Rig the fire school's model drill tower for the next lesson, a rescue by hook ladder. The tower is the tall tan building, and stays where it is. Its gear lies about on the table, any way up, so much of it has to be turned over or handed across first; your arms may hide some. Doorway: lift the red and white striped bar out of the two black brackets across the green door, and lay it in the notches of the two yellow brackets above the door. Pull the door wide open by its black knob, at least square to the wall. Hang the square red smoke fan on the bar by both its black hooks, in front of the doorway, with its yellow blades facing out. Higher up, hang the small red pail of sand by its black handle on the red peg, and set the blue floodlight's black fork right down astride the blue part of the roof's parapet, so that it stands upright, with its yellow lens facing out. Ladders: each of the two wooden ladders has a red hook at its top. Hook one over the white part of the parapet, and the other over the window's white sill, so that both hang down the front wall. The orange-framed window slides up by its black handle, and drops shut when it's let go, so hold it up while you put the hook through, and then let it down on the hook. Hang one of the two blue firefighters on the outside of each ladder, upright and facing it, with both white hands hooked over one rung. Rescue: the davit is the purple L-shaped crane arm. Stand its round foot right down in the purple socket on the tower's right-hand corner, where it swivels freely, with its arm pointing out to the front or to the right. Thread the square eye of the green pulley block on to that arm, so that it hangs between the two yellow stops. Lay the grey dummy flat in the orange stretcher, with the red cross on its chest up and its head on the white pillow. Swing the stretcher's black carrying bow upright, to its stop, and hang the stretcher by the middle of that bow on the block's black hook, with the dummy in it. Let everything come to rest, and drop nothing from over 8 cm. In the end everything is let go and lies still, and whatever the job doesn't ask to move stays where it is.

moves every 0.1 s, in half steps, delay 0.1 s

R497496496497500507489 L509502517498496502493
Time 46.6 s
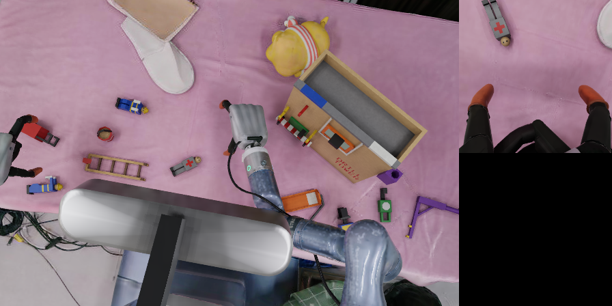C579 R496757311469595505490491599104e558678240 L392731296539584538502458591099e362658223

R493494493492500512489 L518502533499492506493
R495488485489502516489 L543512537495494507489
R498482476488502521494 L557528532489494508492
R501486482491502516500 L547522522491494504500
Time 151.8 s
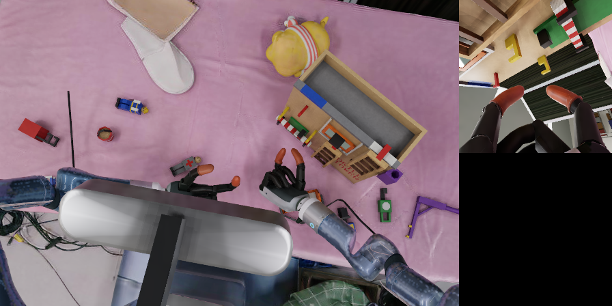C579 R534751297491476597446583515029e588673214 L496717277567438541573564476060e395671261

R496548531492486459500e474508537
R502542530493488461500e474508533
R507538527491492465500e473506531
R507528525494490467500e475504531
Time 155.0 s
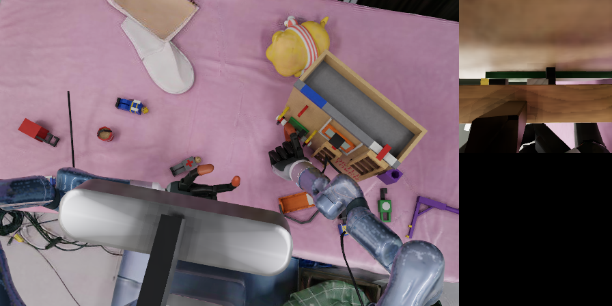C579 R536765315468500595500600500029e573676231 L496717277567438541573564476060e395671261

R497500507500500500471
R498500502500500500471
R498500500498500500493
R498500500498500500493
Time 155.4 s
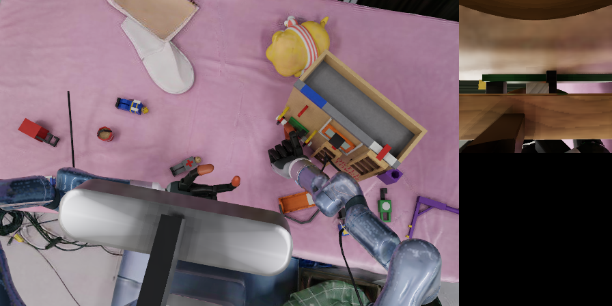C579 R535765316468501595501600500011e572676232 L496717277567438541573564476060e395671261

R500500500500502500493
hold
R496500499
hold
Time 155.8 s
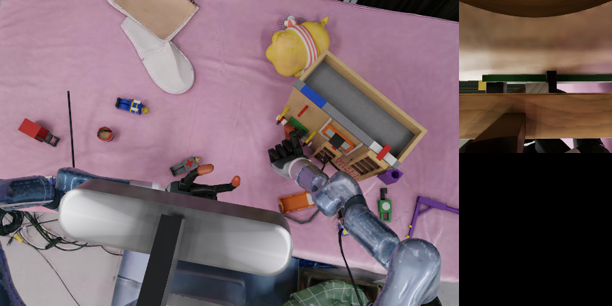C579 R535765316468501595501600499011e572676232 L496717277567438541573564476060e395671261

hold
hold
hold
R500492500
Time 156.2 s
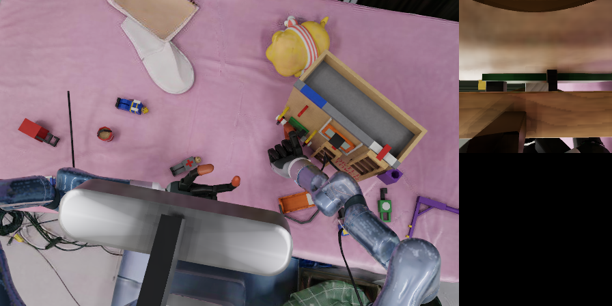C579 R535765316468501595501600499011e572675232 L496717277567438541573564476060e395671261

R500486500
R502480502
R500478502
R501484504
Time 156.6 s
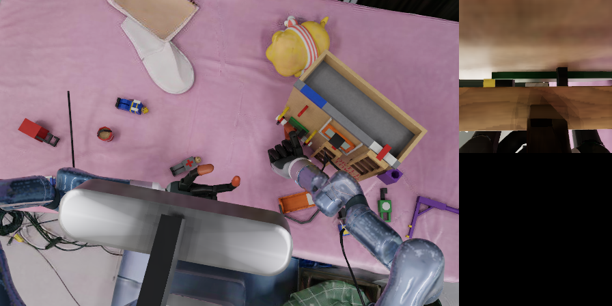C579 R535763316468501595501600499011e573674232 L496717277567438541573564476060e395671261

R501488504
R493494493
R485496483
R472496469
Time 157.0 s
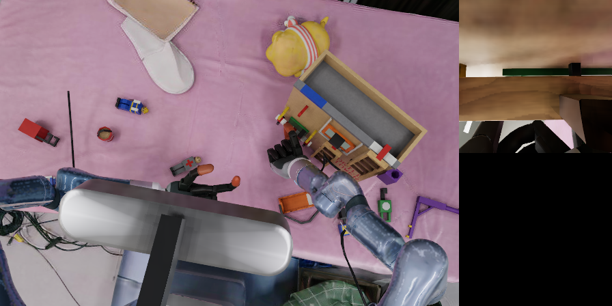C579 R534762315469501595500600499011e573673232 L496717277567438541573564476060e395671261

R468494459
R468464467
R475438474
R493418493
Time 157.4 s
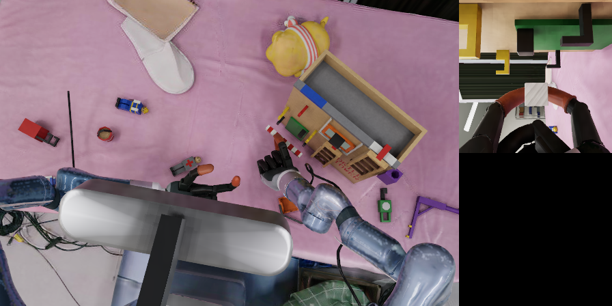C579 R528758307469501595500600499011e575671231 L496717277567438541573564476060e395671261

R503414506
R518438519
R525466524
R527482524
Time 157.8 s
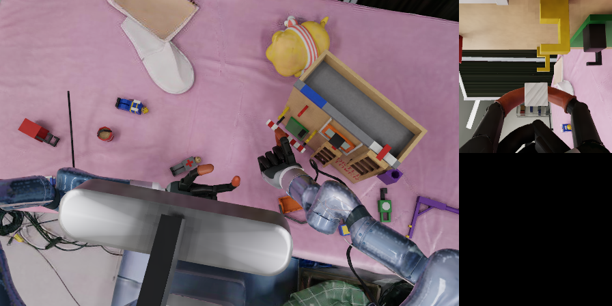C579 R528745308467501595501600499011e577661230 L496717277567438541573564476060e395671261

R517488517
R515494514
R513498514
R515498516
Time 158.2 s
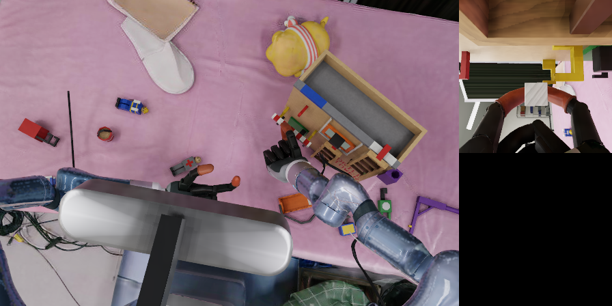C579 R531743311468501595501600499011e577659230 L496717277567438541573564476060e395671261

R512498512
R510498510
R510498510
R510498510
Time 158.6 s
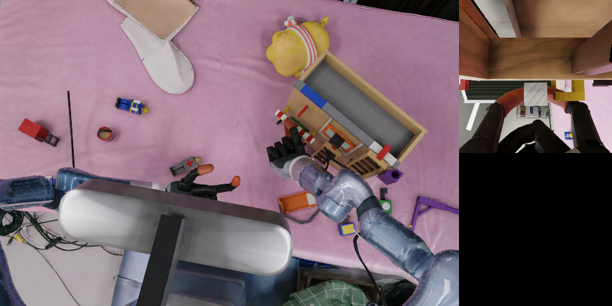C579 R533743313468501595501600499011e577659231 L496717277567438541573564476060e395671261

R510498508
R505498505
R503498504
R503498504
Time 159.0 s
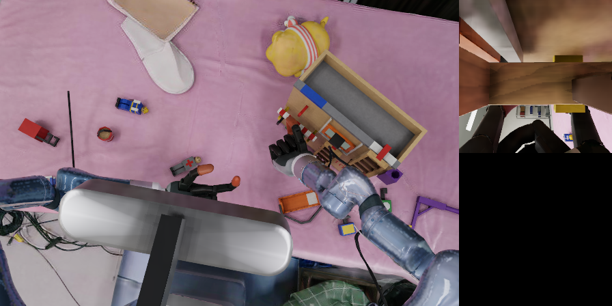C579 R534743314468501595501600499011e577659231 L496717277567438541573564476060e395671261

hold
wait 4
R500504500
R500510500
R500514498
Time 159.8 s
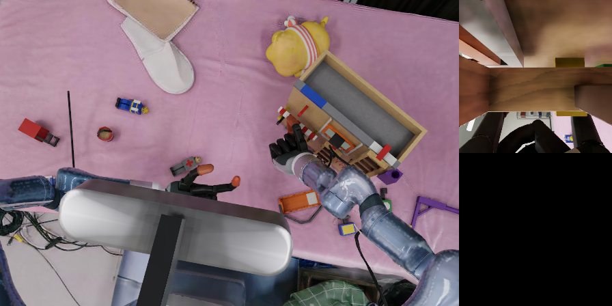C579 R534743315468501595501600500011e577660231 L496717277567438541573564476060e395671261

R502514498
R502512498
R504514497498500500493
R504516497
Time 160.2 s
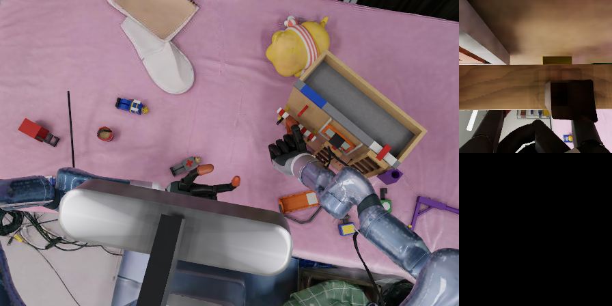C579 R534745315468501595500600500011e577661231 L496717277567438541573564476060e395671261

R504510499
R500506498
hold
hold
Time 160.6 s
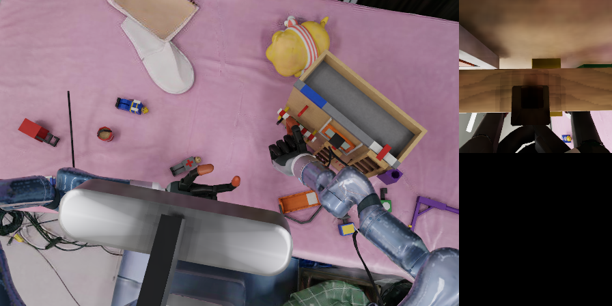C579 R534746315468501595500600499011e577662231 L496717277567438541573564476060e395671261

hold
R500502498500500500520 L504510497503498508500
R500502498500500500520 L507518495505498513500
R507502480500500500512 L497524496504498522500
R513500463500500500505 L489528498507498527500
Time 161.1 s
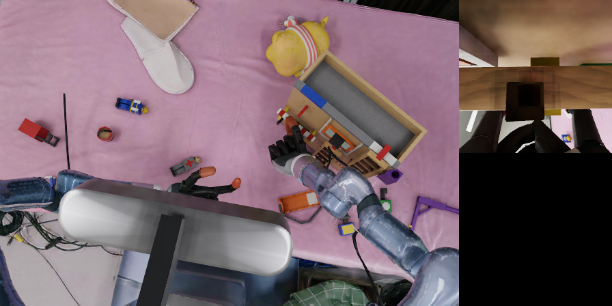C579 R534747314469501595500600499020e577662230 L496720276571442540569569478060e394668261

R518500454 L473534497510496533500
R516500456500502500500 L461538497509496537500
R512502463496508499500 L447540502509496537500
R505502473492510499500 L440542503511498537500
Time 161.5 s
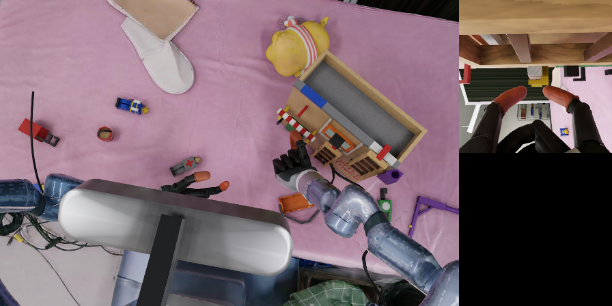C579 R537747306470501595499600499021e582661226 L492726275581455539554582483061e391660261

R500498488496506499500 L458528502507498525500
R502498489496508499500 L458524502508498523505
R501500486495512497500 L445528502509498527505
R497500484495512497500 L446528506508496523500
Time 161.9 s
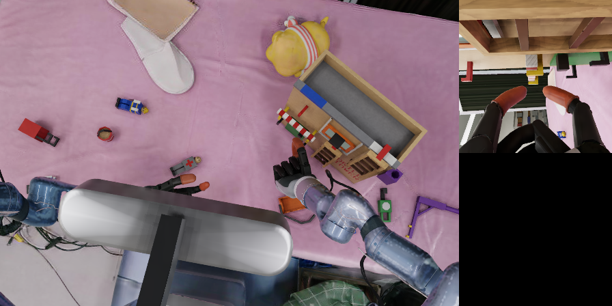C579 R538748301478507597500600493021e582661226 L480733276588472538534593490061e388652259

R493502485495510497500 L446526504508498523500
R495504487495514497500 L440528505509498525500
R495504487495514497500 L438528505509498525500
R495504487497514496500 L438528505509498525500
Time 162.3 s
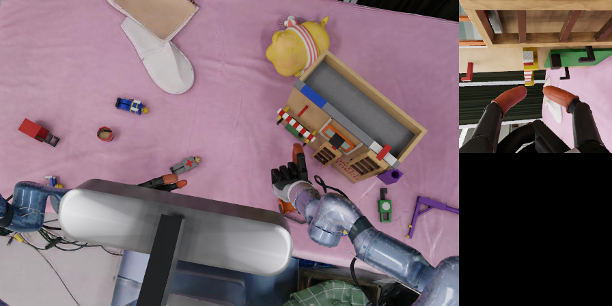C579 R538749298489511599501599489021e579662228 L469739277591485538518598496061e385646256

R498506488497516496500 L434526506509498525500
R496506489497516496500 L430528507509498525500
R495502495500510498500 L458518504507498515500
R495504495501510496500 L456516504507498515500
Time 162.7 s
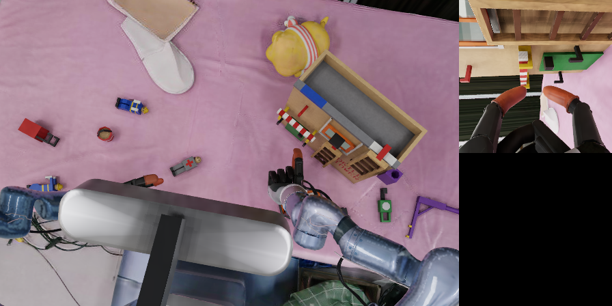C579 R538750295501513599502599487021e576665231 L456744278592498538501600502061e382643253

R499508494503518495500 L444516506508500519500
R495512493503518495500 L428522509509498525500
R495508495501512496500 L454516504507498515500
R498508498505512495500 L454514506507500515500
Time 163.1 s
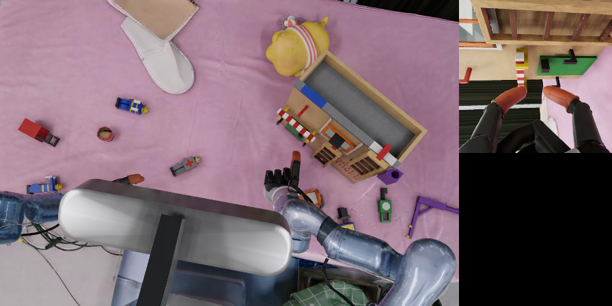C579 R538752294514511598503599488021e572669234 L445748279591508540488599507061e379642250

R500512500509518496500 L443516509510500519500
R496518499509520496500 L428520509510498523500
R496512499506512497500 L454514504507498515500
R494510503508512499500 L455512508507500515500
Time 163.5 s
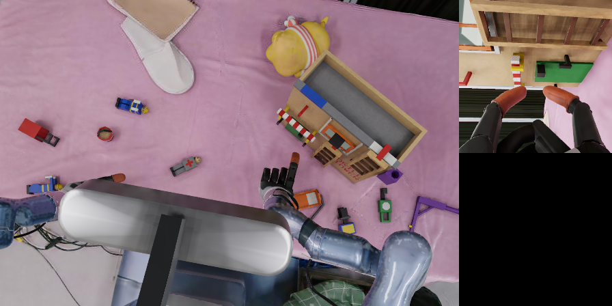C579 R538754294526505596504600493021e566675236 L434751281590517541476596513061e375642246

R499512508512518498500 L443514509510500519500
R494518509514518497500 L427518513510498523500
R495512505508512499500 L453510509506500513500
R497508507506506499500 L453508511509500515500
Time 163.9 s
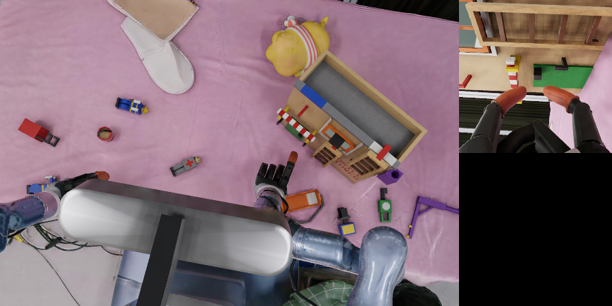C579 R538757295537498593504600501021e561681237 L423754282587526542464592518061e373643243

R500504512508508501500 L439512511512500518500
R501504514510510500500 L429516511512500522500
R500502510506506501500 L453512509507500515500
R500502510504502499500 L455510510509500515500
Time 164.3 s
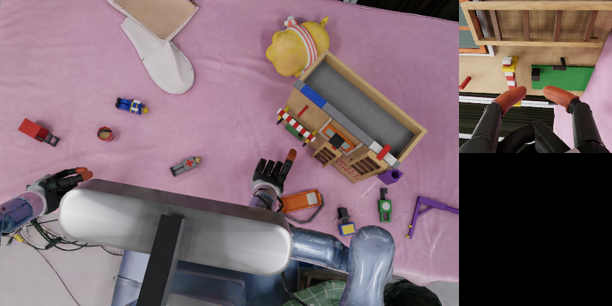C579 R538758297543493590504600506021e558684237 L411756284583533544453585524061e370645239

R502500512504504501500 L441512511512500518500
R503500514504504501500 L425514514512500522500
R502500510 L453508511509500515500
R502498510 L455508510509500515500
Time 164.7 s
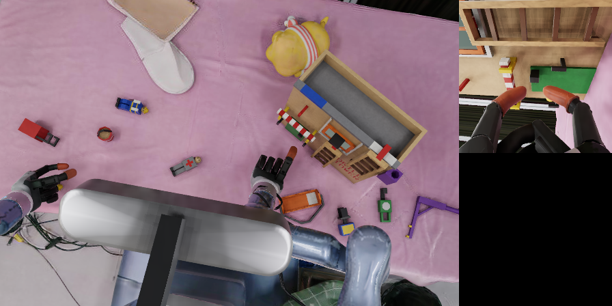C579 R539759299544491589504600508021e557685237 L400759287579540547443577530061e367648235

R504496511 L444510514512500518500
R506496513 L428512517515500524500
R509496515 L432512517517502523500
R507496515 L430512517517502523500
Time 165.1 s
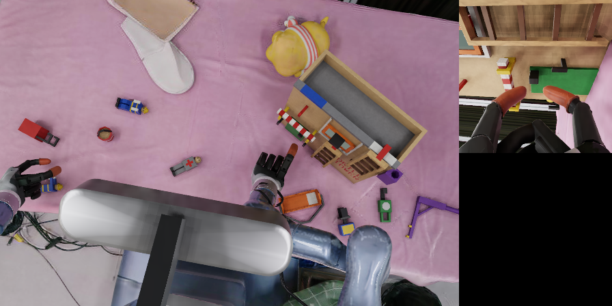C579 R539759301544491589504600508021e557685237 L388761289573546550434565537061e365652232

R506494513 L440510515514500520500
R503496508 L440508517516502521500
R503496504 L436510518519502525500
R501496504 L449508511516502519500
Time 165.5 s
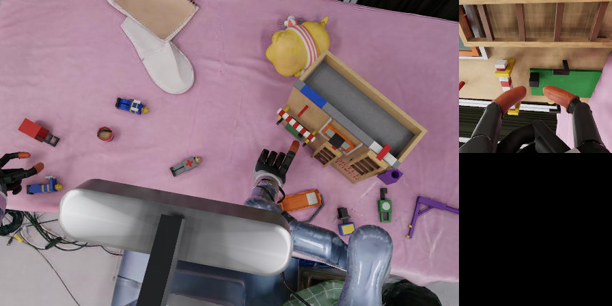C579 R540758302544491589504600508021e557684238 L375763293566552555425549545061e363660227

R501498504 L456510514518502521500
R503498504 L445512520521504527500
R502498502 L447514520524504530500
L455514521526506530500
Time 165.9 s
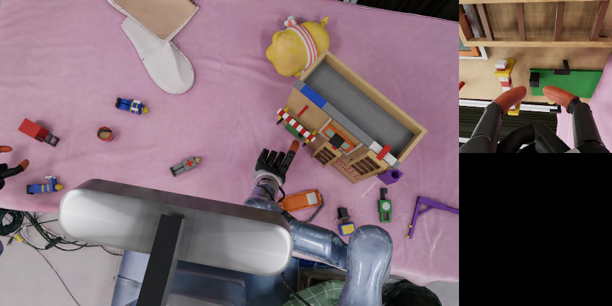C579 R540758303545491589504600508021e557684238 L364765296558554561419528552061e364671222

L475516521527508527500
L487516519525508528500
L513514518522508522500
L526506518518506519500
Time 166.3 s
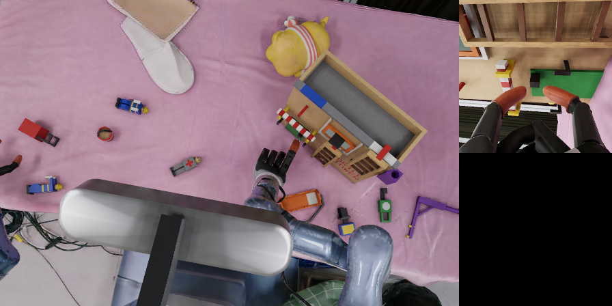C579 R540758303545491589504600508021e557684238 L358768300551553568418504558061e368685219

L525502514512506512500
L514504512507502505500
L508508513
L510508512
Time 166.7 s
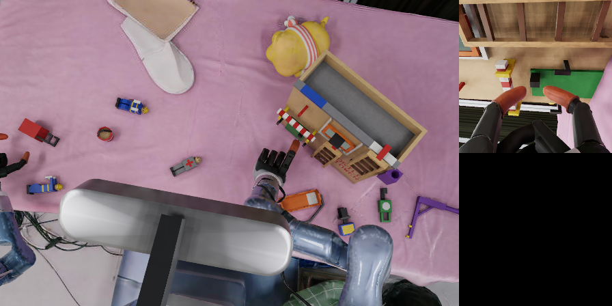C579 R540758303545491589504600508021e557684238 L362769303548551571421491560061e375694219

L506506509
L506506509
L506506509
L506506509
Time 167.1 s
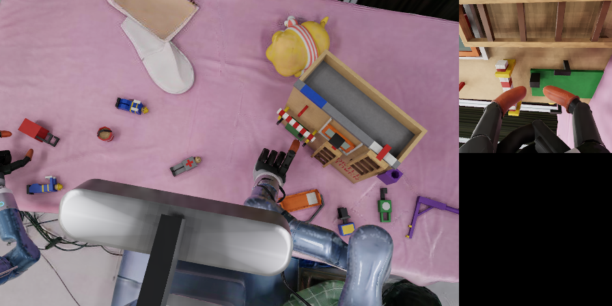C579 R540758303545491589504600508021e557684238 L364770305548551571421491560061e376696220

L503504508
L501502504
hold
hold
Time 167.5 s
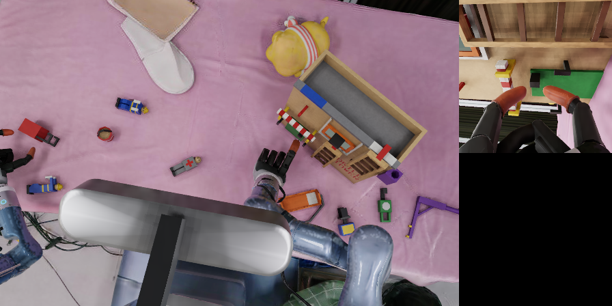C579 R540758303545491589504600508022e557684238 L364771306548551571421491560061e377697221

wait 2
R503498504
R505498507
R506500509
R505500505
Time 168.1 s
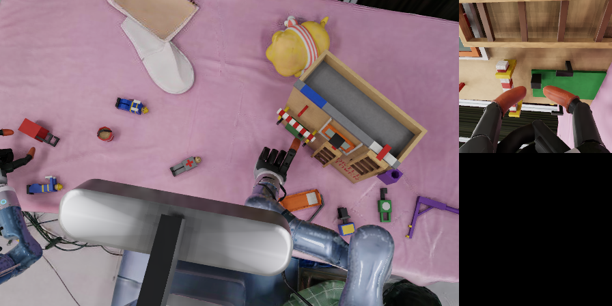C579 R541758304544491589504600508022e557684238 L364771306548551571421491560061e377697221

R503500506
R503500508
R506500509
R503498508
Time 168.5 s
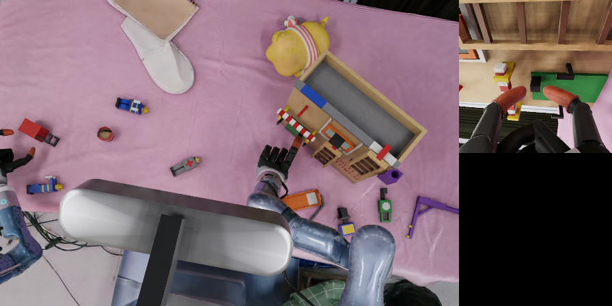C579 R542758305544491589504600508022e557683238 L364771306548551571421491560061e377697221

R503500508
R502500510
R504498509
R501498506
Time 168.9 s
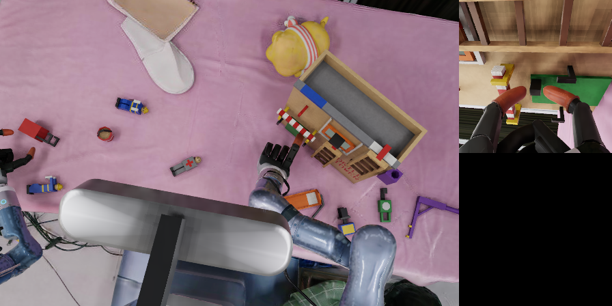C579 R543757307544491589504600508022e558683238 L364771306548551571421491560062e377697221

R503500506
R504500509
R504500509
R501500506502502500486
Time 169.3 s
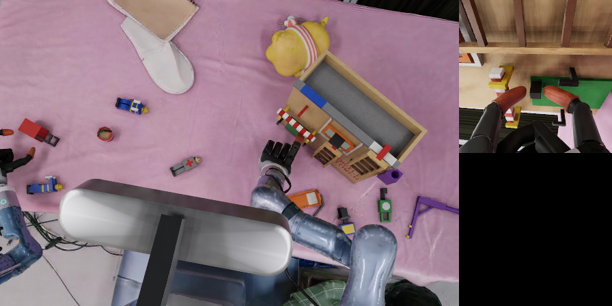C579 R543757308544491589504600508022e558683238 L364771306548551571421491560062e377697221

R498500500502500500486
R496502499500500500494
hold
hold
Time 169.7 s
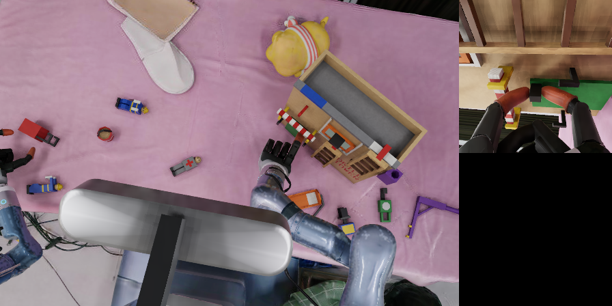C579 R543757308545490589504600509014e557683238 L364771306548551571421491560062e377697221

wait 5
R496500499
R493500497498502502500
R487500494496504503500
R482500493494504503500
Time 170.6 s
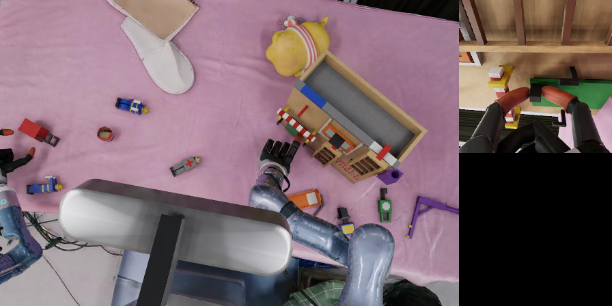C579 R543757308546491588504600508014e556683238 L364771306548551571421491560062e377697221

R479500494492506503500
R477500494493506505500
R473500495495506505500
R469500498495506505500
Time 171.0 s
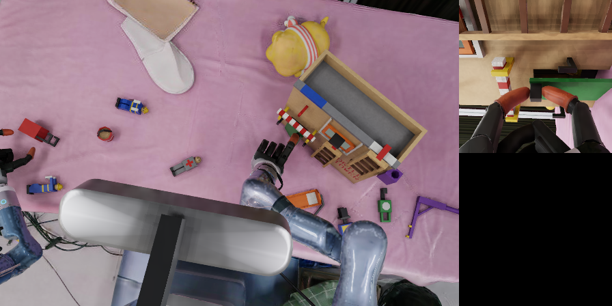C579 R540757307551496586502600504014e553682240 L364771306548551571420491560062e377697221

R465500500495508507500
R462500505497508507500
R459500510499508506500
R456500516503508506500
